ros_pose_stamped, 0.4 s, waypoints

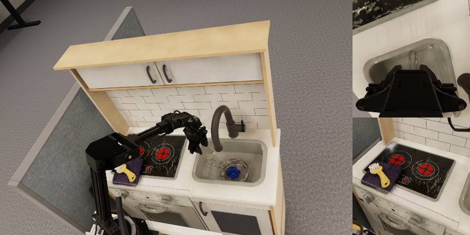R 346 -160 55, 3 0 -100, 95 -31 3, 30. Camera -181 -508 852, 58 42 -70, 29 -90 -31
pose: {position: {x: 0.3462, y: -0.1600, z: 0.0552}, orientation: {x: 0.808, y: 0.589, z: 0.010, w: 0.008}}
gripper: {position: 0.0304}

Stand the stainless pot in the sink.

finished: true
